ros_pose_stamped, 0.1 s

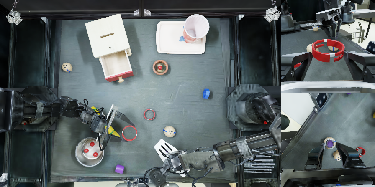R -191 -92 58, -18 21 -96, 72 69 1, 37. L -95 51 103, -42 -90 -14, -91 42 0, 56. Camera 3 -6 849, 8 1 -100, 0 -100 -1
right_pose: {position: {x: -0.1915, y: -0.0921, z: 0.0582}, orientation: {x: -0.389, y: -0.911, z: -0.060, w: 0.124}}
right_gripper: {position: 0.0366}
left_pose: {position: {x: -0.0946, y: 0.0509, z: 0.1034}, orientation: {x: 0.406, y: -0.635, z: 0.352, w: 0.555}}
left_gripper: {position: 0.0565}

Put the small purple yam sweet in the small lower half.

right_pose: {position: {x: -0.1855, y: -0.0951, z: 0.0500}, orientation: {x: -0.394, y: -0.910, z: -0.053, w: 0.116}}
right_gripper: {position: 0.0361}
left_pose: {position: {x: -0.0945, y: 0.0510, z: 0.1034}, orientation: {x: 0.406, y: -0.635, z: 0.352, w: 0.555}}
left_gripper: {position: 0.0165}
